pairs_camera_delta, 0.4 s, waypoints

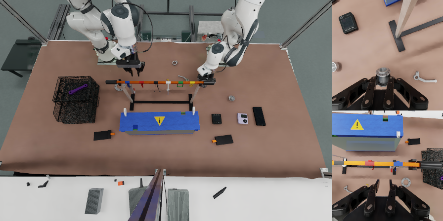R -192 -229 839, -2 48 88, -100 0 -2, 36. L 309 -213 1087, 3 41 91, -93 -32 18, 29. Camera 1050, 0 -31 -95

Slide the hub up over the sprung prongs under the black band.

R: position x=+72 y=+16 z=-9 rotation rx=+0.3 ry=+1.1 rz=-0.3 grip=+14 | L: position x=-53 y=+12 z=-14 rotation rx=-10.6 ry=-3.3 rz=-1.1 grip=-29
